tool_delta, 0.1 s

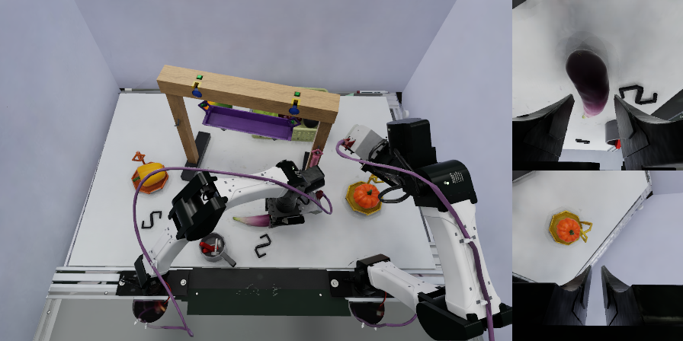R 324 632 390, 2 73 68, 54 -58 61, 15. L 61 905 364, 1 100 0, 14 0 -99, 56. Camera 944, 1 86 51, 100 -1 0

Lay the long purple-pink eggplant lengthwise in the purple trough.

R498501497499500501499 L503502510500501500501
